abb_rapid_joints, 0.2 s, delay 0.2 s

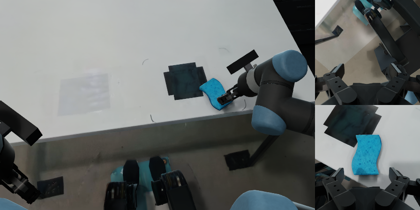R joints -206 -77 109 -136 -70 -53, 620 -306 74, 36 21 -91, 49 -87 0, 85. L joints -205 -113 100 -74 -90 17, 329 243 294, -4 3 -100, -67 -74 1, 85. Camera 136 -9 856, 51 -6 -86, -12 -99 0
T_ROB_R: MoveAbsJ [-206.0,-77.5,108.7,-135.7,-69.7,-52.9], vmax, fine, tool0;
T_ROB_R: g_MoveTo 84.9;
T_ROB_L: MoveAbsJ [-205.0,-113.3,99.8,-73.8,-89.8,17.0], vmax, fine, tool0;
T_ROB_L: g_MoveTo 84.9;

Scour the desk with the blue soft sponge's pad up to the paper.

T_ROB_R: MoveAbsJ [-204.3,-73.5,110.0,-141.8,-70.4,-50.2], vmax, fine, tool0;
